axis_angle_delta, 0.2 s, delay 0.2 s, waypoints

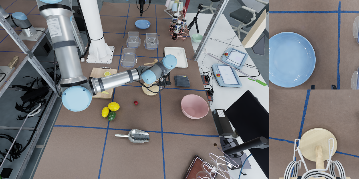R 534 -472 218, -8 40 -91, -98 -18 1, 59. L 400 472 203, 0 0 -100, -1 -100 0, 31. Camera 396 -1134 1002, -2 57 -82, 100 5 1

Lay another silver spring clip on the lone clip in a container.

right position: 0.2 -1.8 0.9; rotation: 0.50 0.43 0.75 0.7; gripper: 4.4
left position: 0.0 0.0 0.0; rotation: 0.10 0.99 0.09 0.1; gripper: 3.1
